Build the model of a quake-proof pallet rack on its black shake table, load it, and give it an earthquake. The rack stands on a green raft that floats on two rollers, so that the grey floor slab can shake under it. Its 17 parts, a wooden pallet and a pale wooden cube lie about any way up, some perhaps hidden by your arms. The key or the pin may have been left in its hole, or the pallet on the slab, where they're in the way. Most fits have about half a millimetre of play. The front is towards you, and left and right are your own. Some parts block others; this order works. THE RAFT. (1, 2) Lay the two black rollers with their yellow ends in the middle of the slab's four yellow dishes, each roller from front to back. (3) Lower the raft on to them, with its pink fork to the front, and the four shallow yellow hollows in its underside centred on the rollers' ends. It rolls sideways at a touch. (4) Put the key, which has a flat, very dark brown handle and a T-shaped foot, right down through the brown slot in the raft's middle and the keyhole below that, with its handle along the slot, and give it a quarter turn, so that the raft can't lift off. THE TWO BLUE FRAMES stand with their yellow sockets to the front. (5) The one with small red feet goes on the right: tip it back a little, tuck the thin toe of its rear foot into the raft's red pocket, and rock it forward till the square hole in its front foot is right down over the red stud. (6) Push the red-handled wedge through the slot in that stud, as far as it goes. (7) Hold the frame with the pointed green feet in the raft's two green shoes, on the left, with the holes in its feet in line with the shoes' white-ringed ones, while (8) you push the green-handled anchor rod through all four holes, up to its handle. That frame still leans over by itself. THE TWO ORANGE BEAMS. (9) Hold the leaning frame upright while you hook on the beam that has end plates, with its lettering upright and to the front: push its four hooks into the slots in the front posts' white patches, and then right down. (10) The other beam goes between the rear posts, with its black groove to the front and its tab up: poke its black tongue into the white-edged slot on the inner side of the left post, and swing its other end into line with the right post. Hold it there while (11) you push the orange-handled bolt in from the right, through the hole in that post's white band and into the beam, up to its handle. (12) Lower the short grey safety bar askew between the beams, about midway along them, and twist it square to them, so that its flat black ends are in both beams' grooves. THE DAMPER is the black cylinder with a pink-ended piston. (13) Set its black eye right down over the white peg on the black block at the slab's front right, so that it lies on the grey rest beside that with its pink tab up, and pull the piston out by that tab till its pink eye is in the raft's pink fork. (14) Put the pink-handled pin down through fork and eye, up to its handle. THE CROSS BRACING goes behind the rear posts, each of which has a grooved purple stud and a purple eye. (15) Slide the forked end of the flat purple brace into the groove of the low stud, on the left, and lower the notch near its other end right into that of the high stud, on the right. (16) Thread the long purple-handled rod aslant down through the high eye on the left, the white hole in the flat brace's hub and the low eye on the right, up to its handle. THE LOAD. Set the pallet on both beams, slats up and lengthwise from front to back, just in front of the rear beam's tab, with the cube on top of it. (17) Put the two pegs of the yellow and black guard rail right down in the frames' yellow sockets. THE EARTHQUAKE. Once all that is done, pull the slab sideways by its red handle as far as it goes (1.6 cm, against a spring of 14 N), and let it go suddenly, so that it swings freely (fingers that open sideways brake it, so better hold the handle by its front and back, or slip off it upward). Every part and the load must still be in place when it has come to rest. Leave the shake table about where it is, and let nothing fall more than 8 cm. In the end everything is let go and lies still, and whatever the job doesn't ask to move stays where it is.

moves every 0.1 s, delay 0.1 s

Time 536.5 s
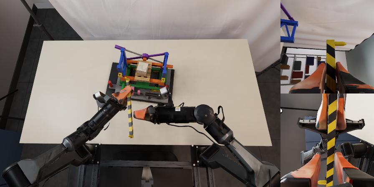C570 R492654284403524505524597503026 L486655310572480566475403499013

R536517512513507486500 L502501501504499505490
R540524520520511480500 L504503503509498511490
R546529524525513475500 L510504505517496520490
R550531524527514473500 L515505506523495526490
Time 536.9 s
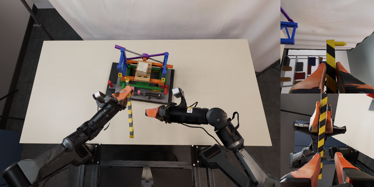C570 R504657287408535516538591515026 L486656310573481566481402493014

R555529527528515472500 L519508509529493533490
R557526528529515471500 L521509511533493536490
R559522527529514471500 L522510511536493538490
R561520527528514470500 L523510511537493539490
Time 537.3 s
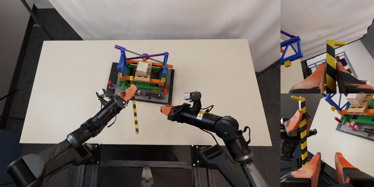C570 R520666293425552542566568532026 L491659313574486566516409462014

R561517525527514470500 L522511511537493539490
R561515524526514470500 L522511512537494538490
R557513522523512473500 L522512512537495538490
R553511519520511475500 L521512512537495538490
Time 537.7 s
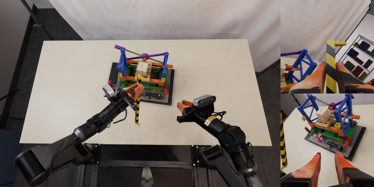C570 R539672300451556566587533537026 L497663317574491567553446434014

R544508516517509478500 L520512513538495537490
R537507513514507480500 L520513514538495537490
R527503511511506485500 L520513515537495537490
R519500509508504490500 L519513516537495537490
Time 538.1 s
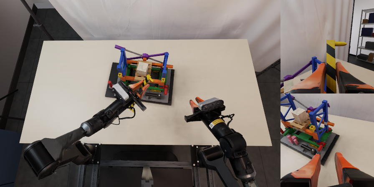C570 R551675303468554578594508533026 L501668321574494567567496426014

R511497507505503495500 L516513519537495537490
R505497504504501498500 L514515522536494537490
R503497503503501499500 L513515523536494537490
R502497503 L513515523537495537490
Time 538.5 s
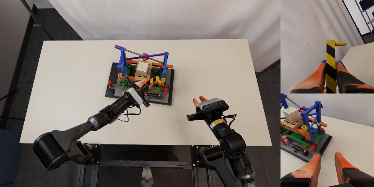C570 R555676305475552582595499530026 L506673327573496568557559443014

R502498503 L511515525536495536490
R502498503 L511516526535495535490
R501498502 L509516524531495532490
L508517523528496529490
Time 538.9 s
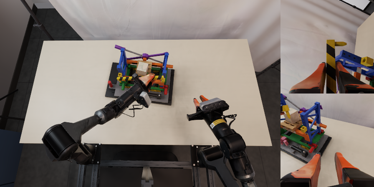C570 R555675305475551583596499529026 L509678335572498570526594476014

L506520520521497521490
L505523517515498514490
L504521511507499507490
L504519507503500502490
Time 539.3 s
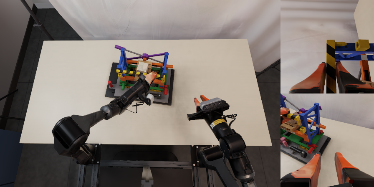C570 R556675305476550583596498529026 L511684340571498571503600500014

L503511504
L502506503
L501503502
L501503502
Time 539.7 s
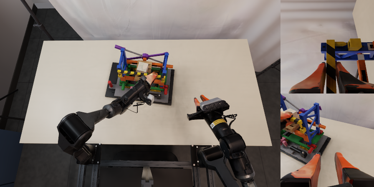C570 R556675305476550583596498529026 L512687341571497571502600502014

L501502502
hold
hold
hold
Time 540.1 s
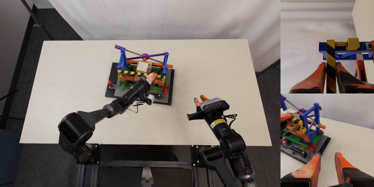C570 R556675305476550583596498529026 L512688342571498571502600501014

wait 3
L500504499498499500490
L499508499497498500490
L499508500
L499507502
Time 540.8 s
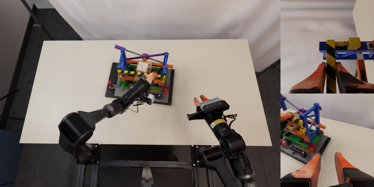C570 R556675305476550583596498529026 L512688342570498571503600501014

L500505500
L500503500
L500503500
L500503500
L500503500
L500503500
L500503500
L500503499
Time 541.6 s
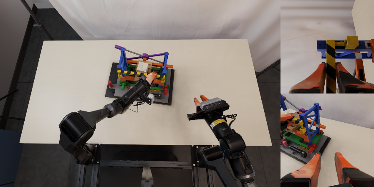C570 R556675305476550583596498529026 L511689343570498572502600500014

L500502499
L499502500
hold
hold
